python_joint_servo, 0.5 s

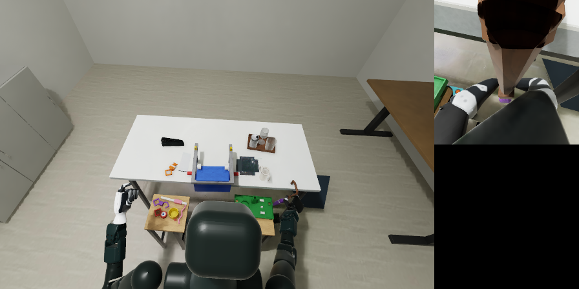R joints -28 -24 -12 50 -26 19 -16, 553 -449 -83, 78 20 -59, 27 -96 4, 15, tips 7 77 187, 23 116 184, 7 87 132, -14 98 127, -34 112 121. L joints 7 35 27 -24 -58 -4 -7, 296 383 345, 25 -59 77, 88 47 8, 47, tips 9 94 187, -1 144 196, 15 94 146, 37 102 140, 57 114 132. Camera -41 1 1134, 62 4 -78, 10 -99 2
right.servo_j([-0.491, -0.413, -0.205, 0.865, -0.461, 0.336, -0.285])
right.gripper.move(0.015)
right.move_thumb(0.007, 0.077, 0.187)
right.move_index(0.023, 0.116, 0.184)
right.move_middle(0.007, 0.087, 0.132)
right.move_ring(-0.014, 0.098, 0.127)
right.move_little(-0.034, 0.112, 0.121)
left.servo_j([0.115, 0.615, 0.469, -0.426, -1.006, -0.070, -0.116])
left.gripper.move(0.047)
left.move_thumb(0.009, 0.094, 0.187)
left.move_index(-0.001, 0.144, 0.196)
left.move_middle(0.015, 0.094, 0.146)
left.move_ring(0.037, 0.102, 0.140)
left.move_little(0.057, 0.114, 0.132)

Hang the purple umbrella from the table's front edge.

right.servo_j([-0.545, -0.410, -0.207, 1.031, -0.458, 0.234, -0.346])
right.gripper.move(0.000)
right.move_index(0.023, 0.115, 0.184)
left.gripper.move(0.051)
